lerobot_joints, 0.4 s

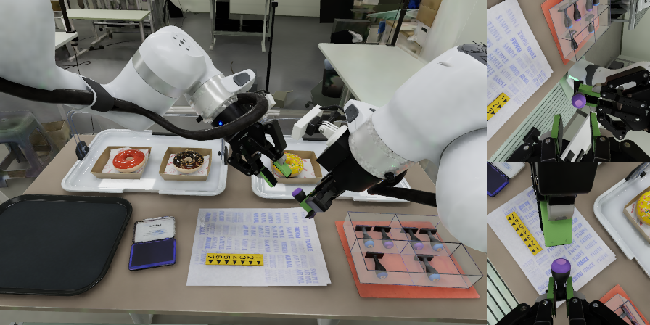R joints 65 -47 -27 -163 -24 144 4, 307 -134 176, 25 35 -90, 81 -58 0, 15. L joints -22 4 -14 -117 -57 109 14, 344 -73 211, -46 -67 -58, -14 -60 79, 38. Camera -65 3 573, 78 -1 -63, 1 -100 3
{"right_j1.pos": 64.7, "right_j2.pos": -47.0, "right_j3.pos": -27.5, "right_j4.pos": -162.6, "right_j5.pos": -23.6, "right_j6.pos": 143.9, "right_j7.pos": 4.0, "right_grip.pos": 17, "left_j1.pos": -22.0, "left_j2.pos": 3.6, "left_j3.pos": -13.7, "left_j4.pos": -116.9, "left_j5.pos": -57.5, "left_j6.pos": 109.0, "left_j7.pos": 13.6, "left_grip.pos": 43}

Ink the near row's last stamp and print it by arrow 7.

{"right_j1.pos": 66.5, "right_j2.pos": -45.6, "right_j3.pos": -28.8, "right_j4.pos": -162.1, "right_j5.pos": -23.5, "right_j6.pos": 146.0, "right_j7.pos": 2.6, "right_grip.pos": 0, "left_j1.pos": -22.0, "left_j2.pos": 3.6, "left_j3.pos": -13.7, "left_j4.pos": -116.9, "left_j5.pos": -57.5, "left_j6.pos": 109.0, "left_j7.pos": 13.6, "left_grip.pos": 43}
